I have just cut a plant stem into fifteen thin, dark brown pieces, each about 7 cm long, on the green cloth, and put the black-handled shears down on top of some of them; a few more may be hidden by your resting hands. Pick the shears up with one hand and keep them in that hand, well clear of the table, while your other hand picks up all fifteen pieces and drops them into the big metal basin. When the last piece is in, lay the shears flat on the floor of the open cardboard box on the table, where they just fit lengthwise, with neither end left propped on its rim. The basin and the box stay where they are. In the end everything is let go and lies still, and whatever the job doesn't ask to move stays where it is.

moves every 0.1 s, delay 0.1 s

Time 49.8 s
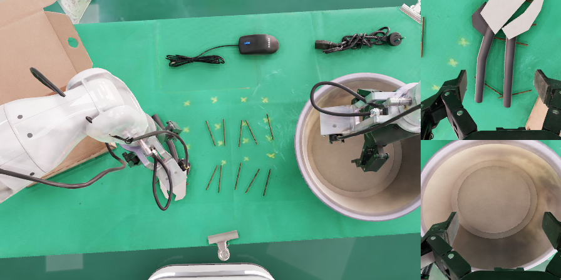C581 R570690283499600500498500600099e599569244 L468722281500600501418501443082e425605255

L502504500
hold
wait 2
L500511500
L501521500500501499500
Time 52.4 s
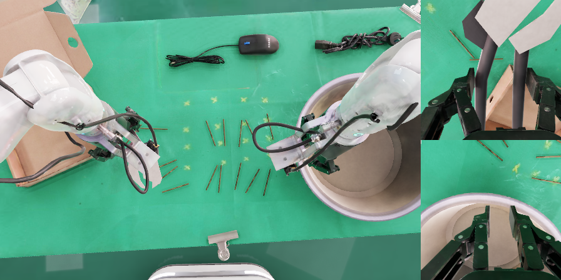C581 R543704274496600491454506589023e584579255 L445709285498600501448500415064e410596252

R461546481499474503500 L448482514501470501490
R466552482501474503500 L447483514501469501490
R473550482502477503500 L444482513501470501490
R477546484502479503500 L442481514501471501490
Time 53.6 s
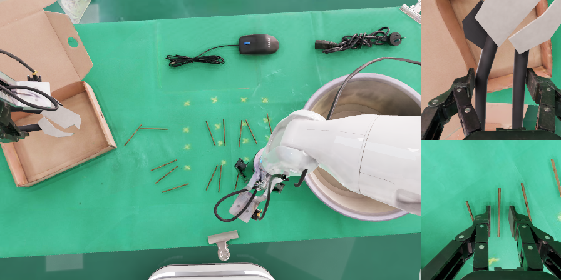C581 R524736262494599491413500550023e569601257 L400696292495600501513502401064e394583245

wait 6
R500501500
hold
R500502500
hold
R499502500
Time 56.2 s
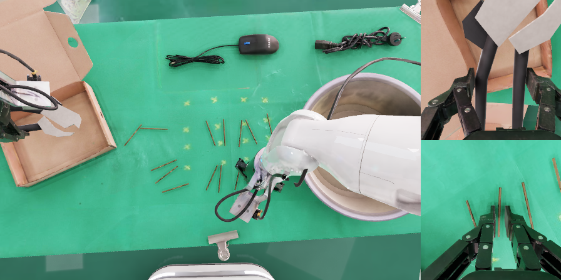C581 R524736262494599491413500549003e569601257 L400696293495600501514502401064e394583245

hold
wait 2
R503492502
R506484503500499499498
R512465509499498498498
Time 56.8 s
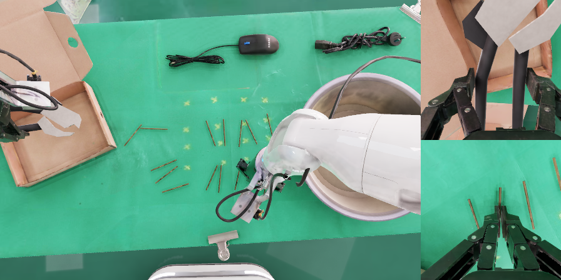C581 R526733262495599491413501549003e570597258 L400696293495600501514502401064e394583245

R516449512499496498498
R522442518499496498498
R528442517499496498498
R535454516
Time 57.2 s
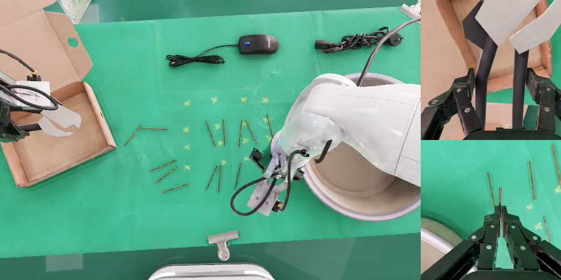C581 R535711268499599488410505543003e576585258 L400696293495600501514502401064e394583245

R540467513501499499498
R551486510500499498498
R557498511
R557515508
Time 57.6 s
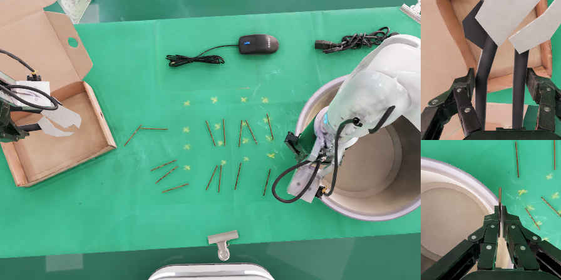C581 R554703274501599489408506540003e585579255 L400696293495600501514502401064e394583245

R552528504498502499498
R536526500
R520519499
R507510499
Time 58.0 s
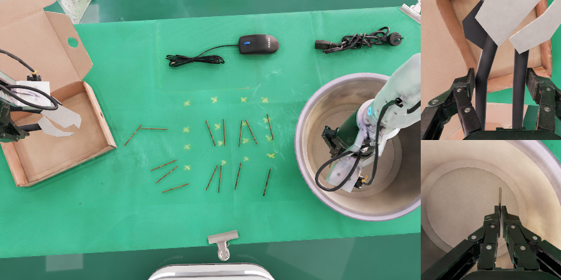C581 R570712276502599488409507541003e590583251 L400696293495600501514502401064e394583245

R501504499
hold
hold
hold
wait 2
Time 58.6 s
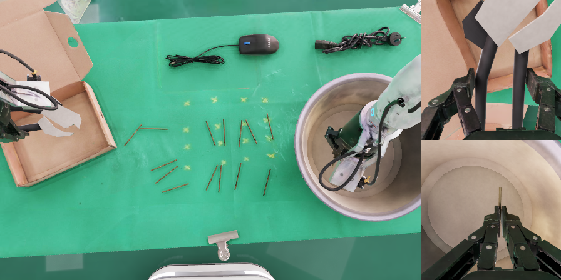C581 R571713276502599487409508542003e591584251 L400696293495600501514502401064e394583245

hold
hold
R494494497500500500521
R488489495500500500521
R476479492500501500515
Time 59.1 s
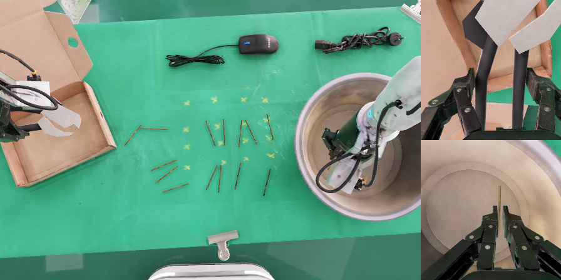C581 R567712275502599487409507542018e590582251 L400696293495600501514502401064e394583245

R467472488
R455480485499499499500
R448490483498499499500
R451504484497499500500
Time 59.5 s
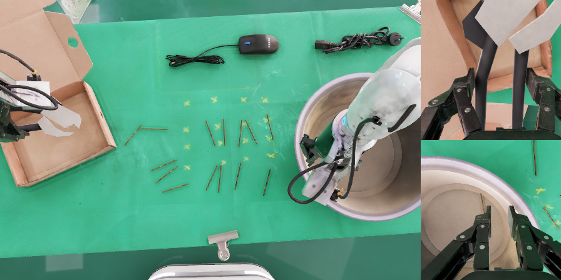C581 R550704267502599485410509544021e585579255 L400696293495600501514502401064e394583245

R460513487
R470533488500499501500
R476548489
R486554488502499501500
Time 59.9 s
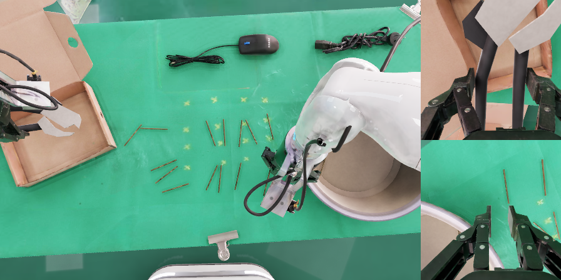C581 R536716263501599484410508543021e576586258 L400696293495600501514502401064e394583245

R488553490504499503500
R495541491503499502500
R499530494502500501500
R500519498
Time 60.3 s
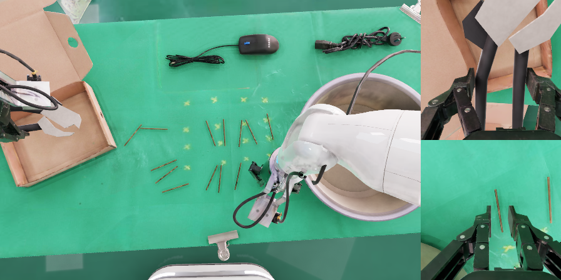C581 R532733260497599489409502542021e574597257 L400696293495600501514502401064e394583245

R502513498501500501500
R501506500
R504503499
R503501500
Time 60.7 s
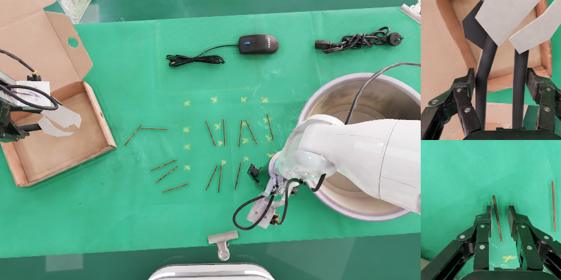C581 R532736259496599490409501542021e574600256 L400696293495600501514502401064e394583245

R503500500
R503500500
R503500500
R502500501
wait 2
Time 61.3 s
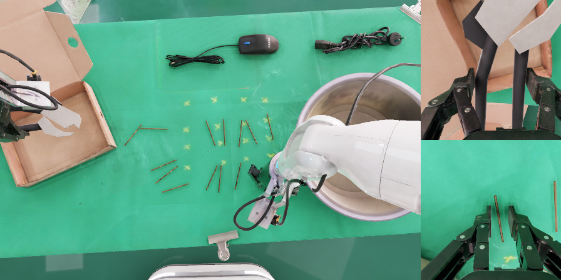C581 R532736259496599490409501542021e575600255 L400696293495600501514502401064e394583245

R501501500
hold
R500501500500500500478
R500501500500500500478
R500501500500500500489
hold
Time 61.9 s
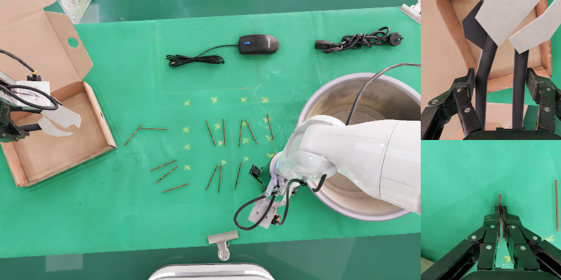C581 R533737259497599490409501542003e574600256 L400696293495600501514502401064e394583245

hold
hold
R499492502499499499498
R499483505499498499498
R498463514500496499498
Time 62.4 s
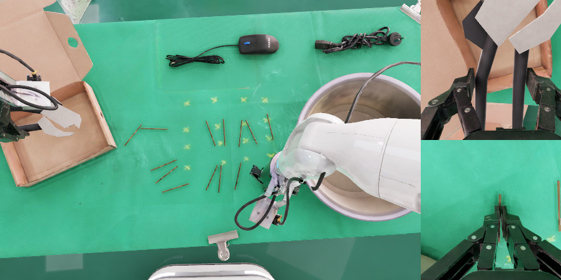C581 R533734260498599489409503541003e574597257 L400696293495600501514502401064e394583245

R499447519499494498498
R505440525500493499498
R511440526501493500498
R524454522502496500498
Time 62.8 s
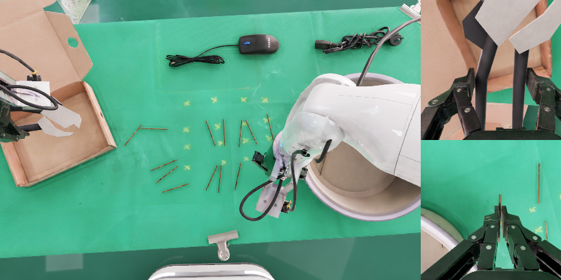C581 R535712268501599488405505530003e576585258 L400696293495600501514502401064e394583245

R532467518502498501498
R547485514502499501498
R556496515503500502498
R557513512
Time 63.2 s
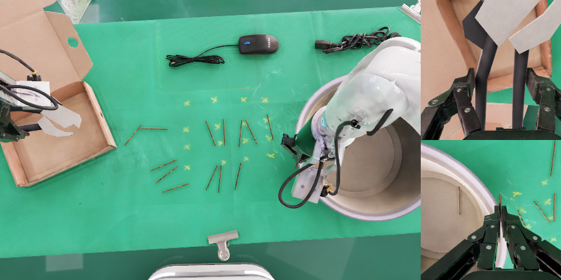C581 R552704275499600491403502525003e585579254 L400696293495600501514502401064e394583245

R552526510
R534524505
R521517502
R507508501
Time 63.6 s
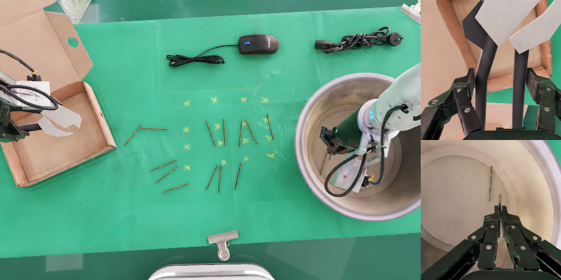C581 R568713279500600492404502527003e593583249 L400696293495600501514502401064e394583245

hold
R497499500
R498499500
R498499500
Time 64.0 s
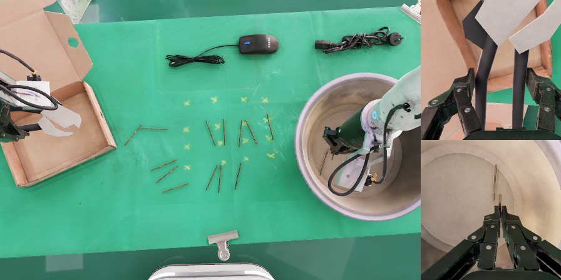C581 R569714279499600492404502527003e593584249 L400696293495600501514502401064e394583245

hold
hold
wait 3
R493494502501499501520
R487489504501499501520
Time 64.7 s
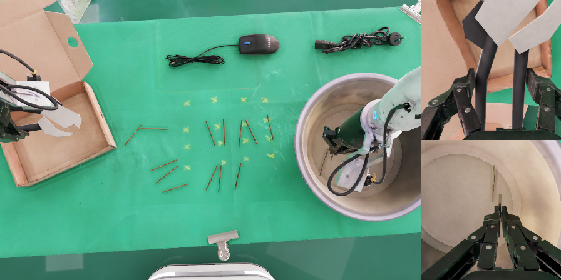C581 R567713279499600492404501526006e592583250 L400696293495600501514502401064e394583245

R473479511502499500515
R460473514503498499500
R446481518503496499500
R442492519503495498500
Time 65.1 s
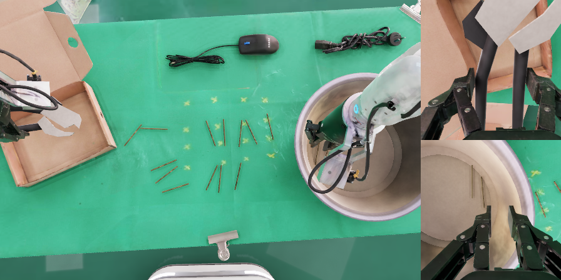C581 R553705283499600495403500526021e585580254 L400696293495600501514502401064e394583245

R444508517502495499500
R451519515502496499500
R458538511501497499500
R458550510501496500500
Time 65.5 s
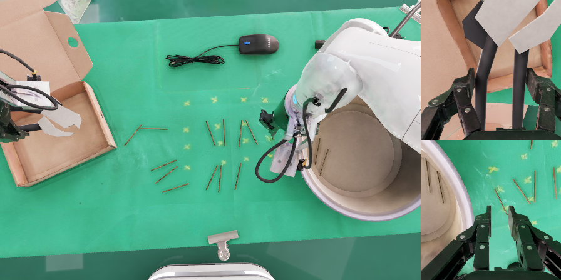C581 R532712290500600498402500522021e568585261 L400696293495600501514502401064e394583245

R465553507501496500500
R468551505501496500500
R478540503
R483529500
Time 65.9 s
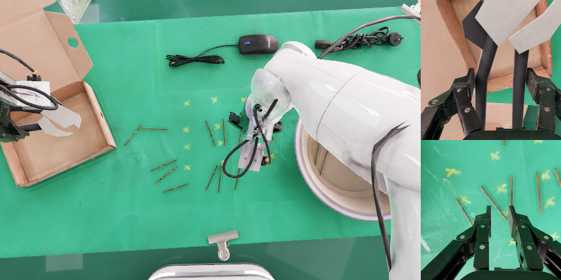C581 R521731293500600500402500518021e553598261 L400696293495600501514502401064e394583245

R489518500
R490513498500499500500
R494507499
R497502499
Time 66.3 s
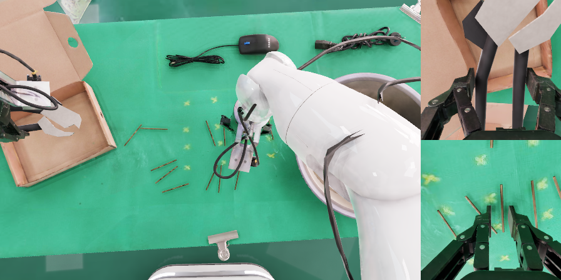C581 R518737293500600500402500518021e546604259 L400696293495600501514502401064e394583245

hold
hold
R500501500500499500478
R500501500500499500478
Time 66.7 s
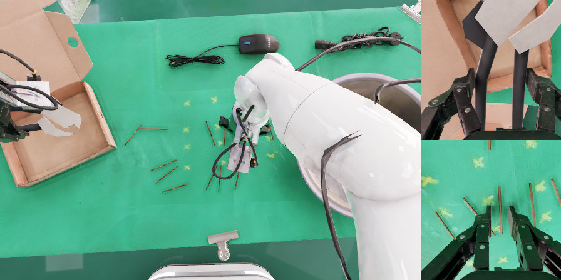C581 R518737293500600500401500517012e546604259 L400696293495600501514502401064e394583245

R500500500500500500489
hold
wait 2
R504492499
R508484498500498500498
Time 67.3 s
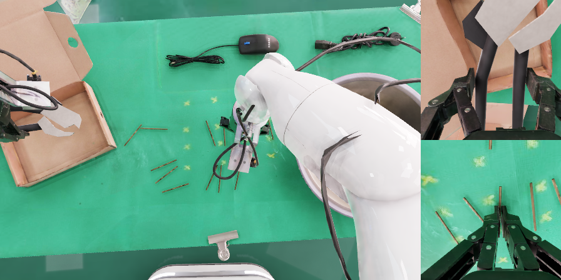C581 R517736291499600499401499517003e548602260 L400696293495600501514502401064e394583245

R522466500500497499498
R532452499500496498498
R540445499501496498498
R543444497501496498498
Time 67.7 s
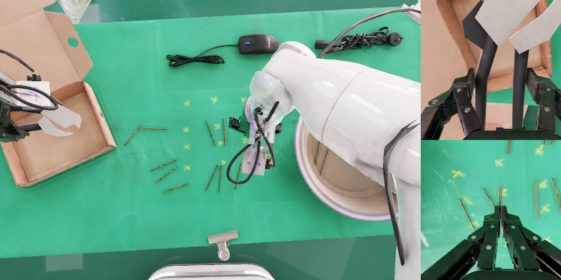C581 R526719290501600499400501509003e560591261 L400696293495600501514502401064e394583245

R549454496500496498498
R551464495500496499498
R559482491500496499498
R565495491501496499498
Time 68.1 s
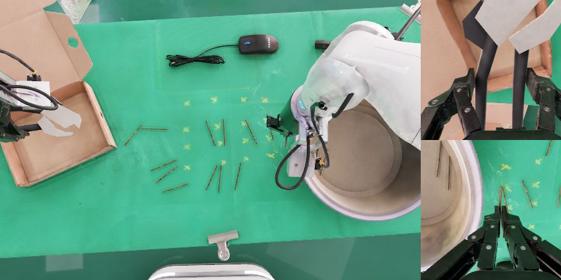C581 R546705287503600499400503500003e578580258 L400696293495600501514502401064e394583245

R563512491500496499498
R557524492500496499498
R540524491
R526517493499499499498
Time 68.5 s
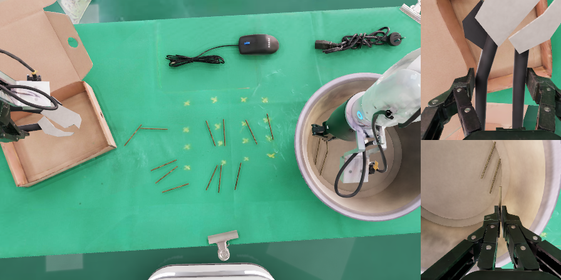C581 R568712285504600500400504494003e591581251 L400696293495600501514502401064e394583245

R511508498
R504503498
R502501499
R502500499
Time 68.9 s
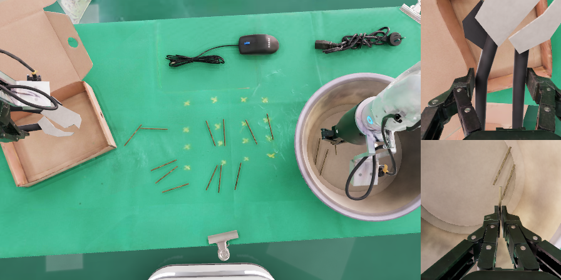C581 R570714285504600499400504493003e593583250 L400696293495600501514502401064e394583245

R502500499
R502500499
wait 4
R494494501500499501520
R488489503500498501520
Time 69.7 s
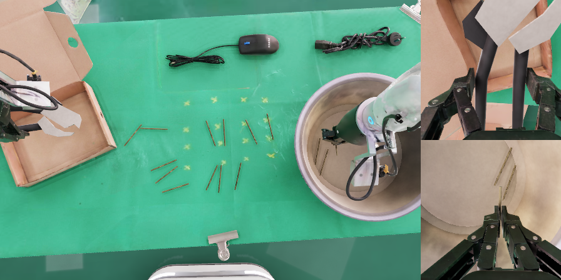C581 R570713284504600499400504492007e592582250 L400696293495600501514502401064e394583245

R471479508501496501515
R456472511501494501500
R442479515500493501500
R436490516500493500500
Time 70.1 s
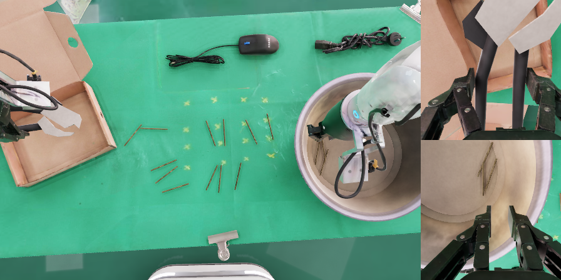C581 R556705287504600500401504486021e584579254 L400696293495600501514502401064e394583245

R441504512500492501500
R450514510500492501500
R462535506499493501500
R464550505499492502500
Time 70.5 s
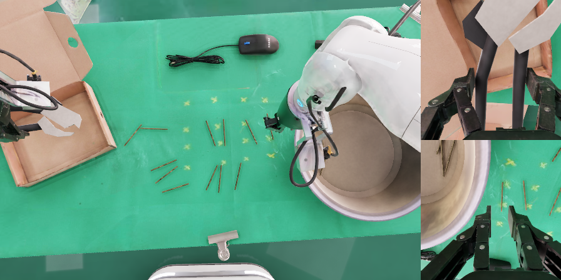C581 R536711292503600500403503476021e568584261 L400696293495600501514502401064e394583245

R472555502499493502500
R475554501500494502500
R481541500500496501500
R485530498499497501500
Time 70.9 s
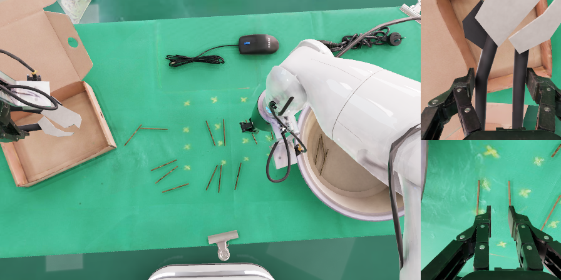C581 R528731293501600500405501468021e557598261 L400696293495600501514502401064e394583245

R489519499
R489513497499499501500
R491506498
R494502499
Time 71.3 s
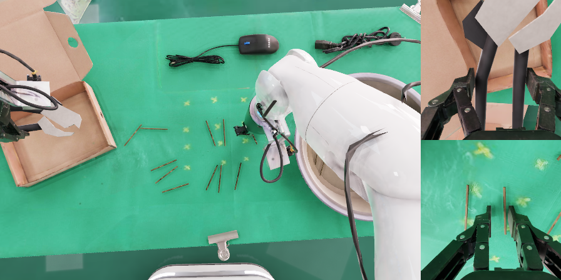C581 R526737294501600500406501465021e552604259 L400696293495600501514502401064e394583245

R495500499
R495500499
R495500499
R495500499
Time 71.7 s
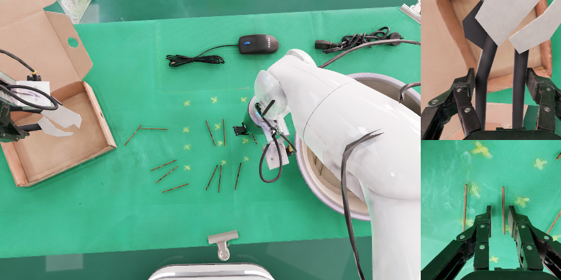C581 R525737294501600500406501465021e551604259 L400696293495600501514502401064e394583245

R498500499
hold
hold
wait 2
R500500500500500500478
